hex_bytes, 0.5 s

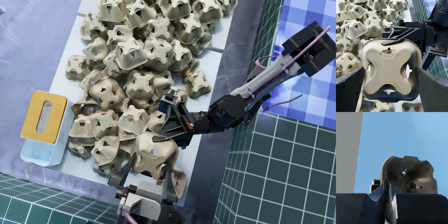R -27 560 36, -91 -39 -12, -23 74 -64, 2. L -37 549 -18, 28 21 94, 95 7 -30, 76. Camera 919, 0 99 17, 100 0 0

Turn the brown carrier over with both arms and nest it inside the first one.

72C7B47928E06A44E9FFF7F58B37E4812A1CABE951
